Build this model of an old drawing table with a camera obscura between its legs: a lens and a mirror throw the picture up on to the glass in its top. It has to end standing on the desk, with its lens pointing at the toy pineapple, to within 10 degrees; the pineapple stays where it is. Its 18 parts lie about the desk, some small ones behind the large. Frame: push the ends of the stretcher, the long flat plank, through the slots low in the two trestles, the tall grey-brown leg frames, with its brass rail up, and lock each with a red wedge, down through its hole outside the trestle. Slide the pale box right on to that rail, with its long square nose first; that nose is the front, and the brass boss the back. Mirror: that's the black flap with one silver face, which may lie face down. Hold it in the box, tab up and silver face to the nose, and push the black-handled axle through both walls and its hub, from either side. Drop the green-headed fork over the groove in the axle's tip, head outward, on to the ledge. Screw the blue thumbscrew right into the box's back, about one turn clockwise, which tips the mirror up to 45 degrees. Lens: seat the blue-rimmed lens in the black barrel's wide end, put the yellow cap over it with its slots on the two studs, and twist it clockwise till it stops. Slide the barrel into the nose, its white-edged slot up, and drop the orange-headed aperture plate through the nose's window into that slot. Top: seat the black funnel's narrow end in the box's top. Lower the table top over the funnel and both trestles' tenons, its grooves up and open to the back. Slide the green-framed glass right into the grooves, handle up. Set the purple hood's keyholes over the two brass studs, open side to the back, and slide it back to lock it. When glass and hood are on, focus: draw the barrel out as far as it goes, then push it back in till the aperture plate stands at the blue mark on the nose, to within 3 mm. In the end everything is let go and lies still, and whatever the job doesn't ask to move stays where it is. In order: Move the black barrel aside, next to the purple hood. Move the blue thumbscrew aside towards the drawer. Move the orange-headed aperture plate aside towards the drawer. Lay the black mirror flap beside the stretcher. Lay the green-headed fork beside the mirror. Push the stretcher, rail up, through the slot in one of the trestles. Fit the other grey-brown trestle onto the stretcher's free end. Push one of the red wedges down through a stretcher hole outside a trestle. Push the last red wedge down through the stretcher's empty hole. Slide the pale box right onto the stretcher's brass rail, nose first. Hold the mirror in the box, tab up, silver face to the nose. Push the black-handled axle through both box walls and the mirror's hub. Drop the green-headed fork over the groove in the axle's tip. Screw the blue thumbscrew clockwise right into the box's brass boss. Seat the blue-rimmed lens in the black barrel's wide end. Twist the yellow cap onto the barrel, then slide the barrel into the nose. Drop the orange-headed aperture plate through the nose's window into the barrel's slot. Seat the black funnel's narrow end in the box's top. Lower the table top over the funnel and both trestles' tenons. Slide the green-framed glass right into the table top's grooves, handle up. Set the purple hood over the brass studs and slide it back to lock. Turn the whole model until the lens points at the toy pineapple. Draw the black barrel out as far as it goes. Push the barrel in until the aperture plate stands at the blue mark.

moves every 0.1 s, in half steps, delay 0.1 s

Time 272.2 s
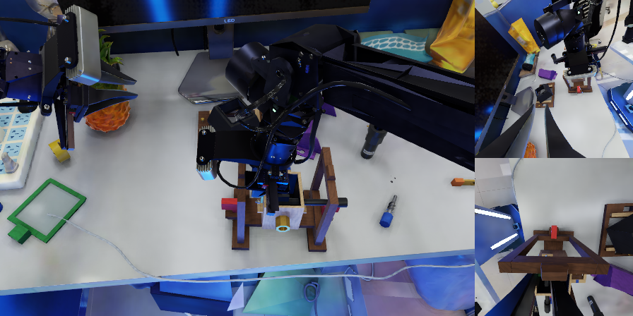C553 R510625327482598500502501600018 L470586342584544532512542410016

hold
hold
R499502498
R497502497
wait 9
R500506500
R500510500
R500510500
R500510500
R500510500
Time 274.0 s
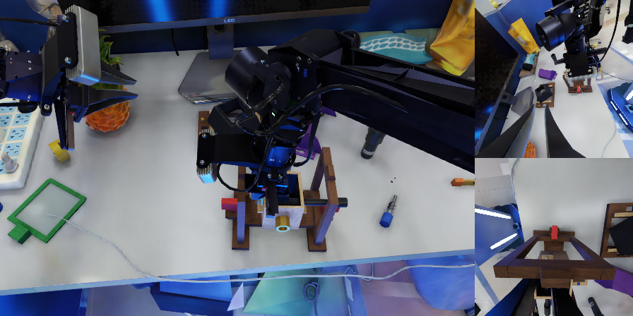C553 R510627327482598499502501600018 L470586342584544532512542410016

R500510502
R500506502
hold
hold
hold
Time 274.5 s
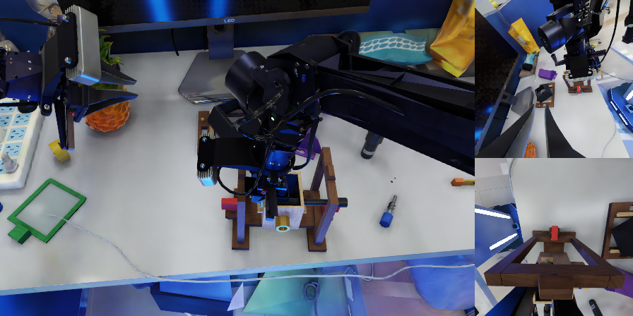C553 R510628327482598499502501600017 L470586342584544532512542410016

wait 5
R502502500499502504490
R502506500495506505490
R500504500492506506490
R498504500492506506490
R499504498495504505490
hold
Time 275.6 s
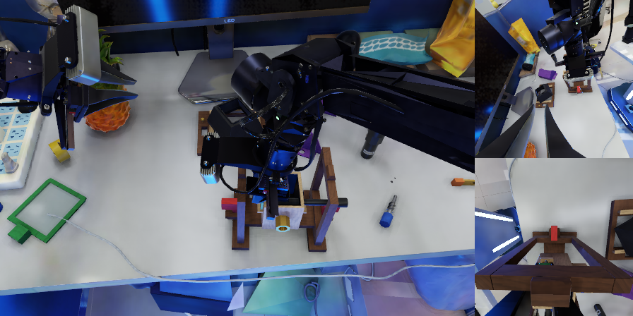C553 R511630327479598497505505600017 L470586342584544532512542410016

hold
hold
hold
hold
hold
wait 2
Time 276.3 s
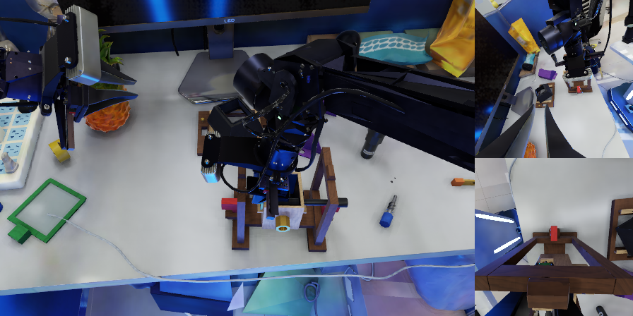C553 R511630327478597496506505600017 L470586342584544532512542410016

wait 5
R500498500500500500514
R500498500500500500506
hold
hold
hold
hold
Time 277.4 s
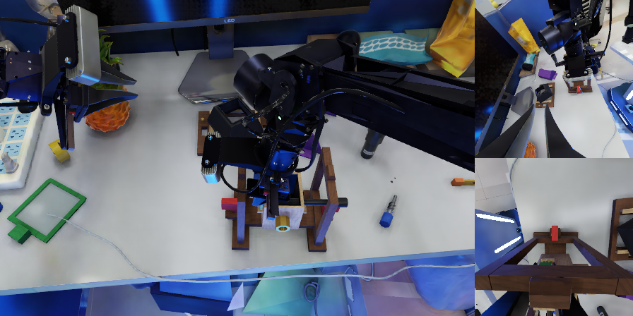C553 R511630327478597496506506600023 L470586342584544532512542410016

hold
R508466500502498500500
R516432500502496499500
R532418481507482496509
R547426460510470492509
R564450459511466488509
R570470466511464488500
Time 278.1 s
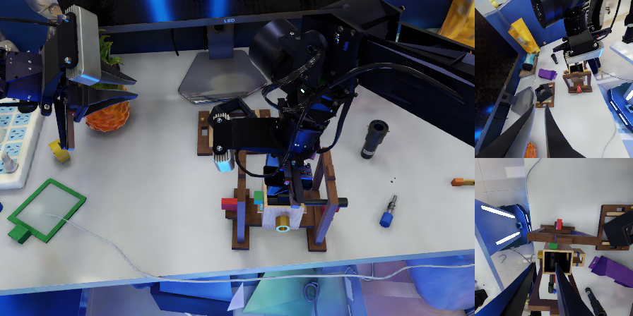C553 R518613322479598499493499600033 L470586342584544532512542410016

R561486478509470490500
R566496484509472490500
R573504488509470490500
R575508488509470490500
R574516494509470490500
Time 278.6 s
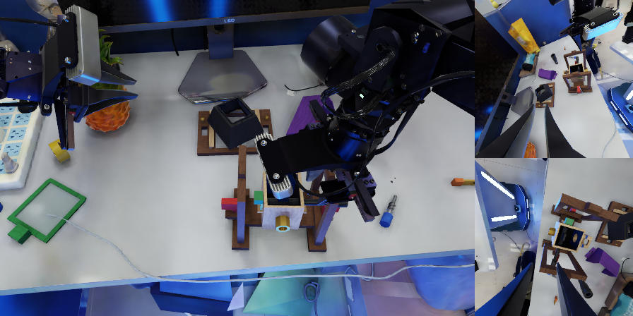C553 R535611317485599502470493595035 L470586342584544532512542410016

R575524496507470489500
R576528501507468489500
R549518502506478491500
R546522506506478491500
R556534508504474491500
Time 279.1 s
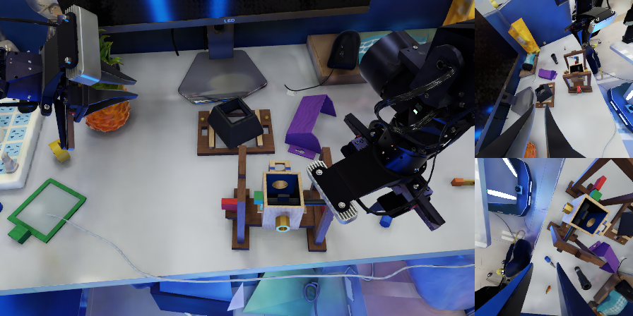C553 R547615316489599505455491589035 L470586342584544532512542410016

R572542510505470489500
R548528508504478491500
R542532513504478491500
R548544514502474490500
R562556518503470488500
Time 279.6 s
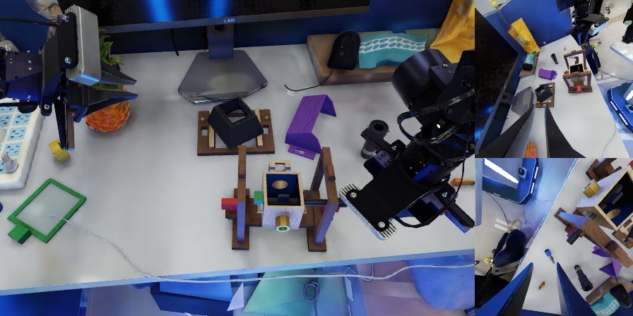C553 R560623318494600506440491580035 L470586342584544532512542410016

R554562524503466486500
R545566528502466486500
R536562528501470488500
R524540519500480492500
R514534516500482492500
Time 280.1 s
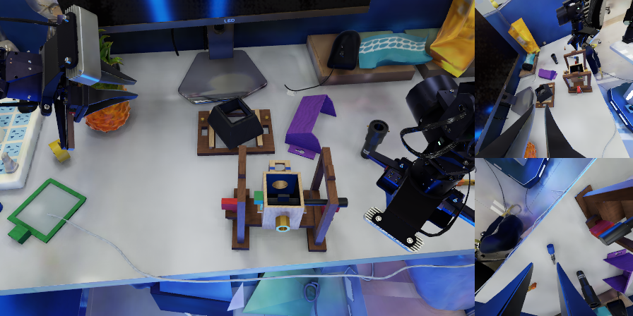C553 R569636324499600507424495565035 L470586342584544532512542410016

R507536514500484492500
R507538514498484491500
R507530514500488494500
R506526510500488494500
R504522507500490494500
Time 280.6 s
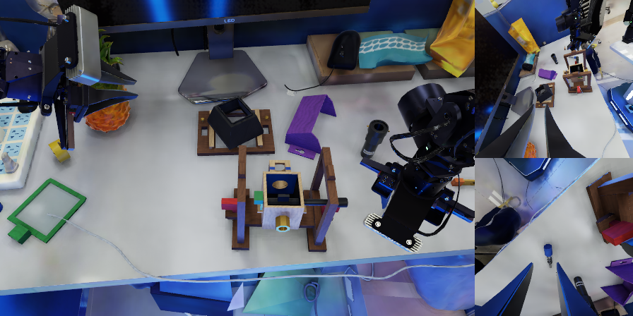C553 R569641327501600508419496558035 L470586342584544532512542410016

R505522505498492493500
R505522505498492493500
R507522504498492493500
R507518504497494495500
R506512500497496495500
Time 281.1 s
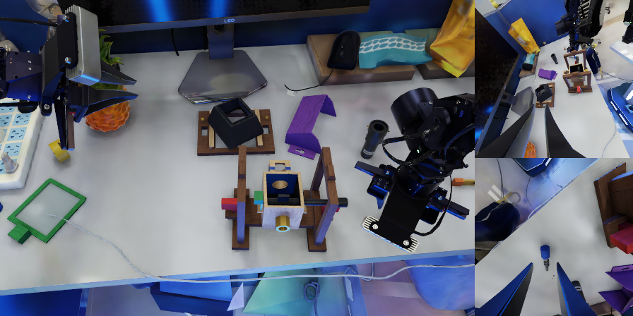C553 R569645329502600508416498554035 L470586342584544532512542410016

R504508499
R504506499
R504506499
R506506500
R507506498
R504504499
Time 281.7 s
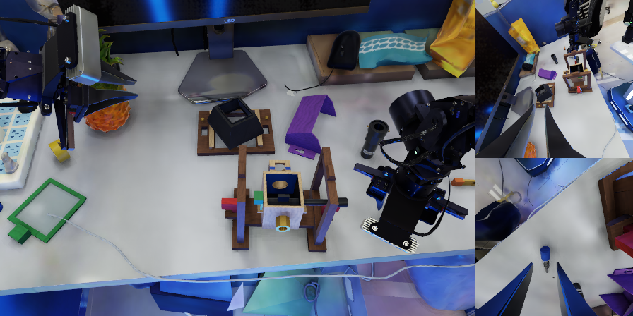C553 R570645329504600507415499553035 L470586342584544532512542410016

hold
hold
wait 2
R500514500502500499500
R502524500
R501526502505500497500
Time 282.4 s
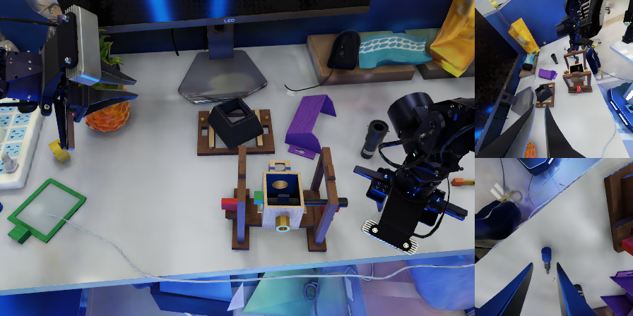C553 R570648328505600507415500553035 L470586342584544532512542410016

R501522504505500497500
R499518504
R500510502
R500510502502500499500
R501512502
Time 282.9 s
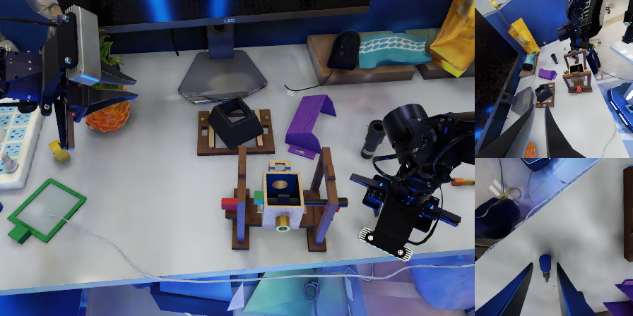C553 R570652329506599510415500552035 L470586342584544532512542410016

R501516502
R501512502
R502506500502502500465
R500502500502502500465
R500500500502502500479
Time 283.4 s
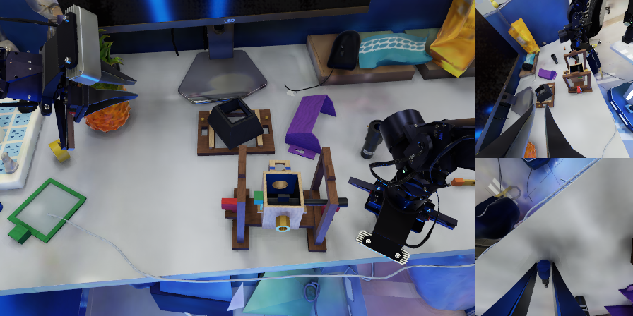C553 R570654329507599510415500552017 L470586342584544532512542410016

R500498500500502500485
R500498500500502500485
R500500500500500500485
hold
hold
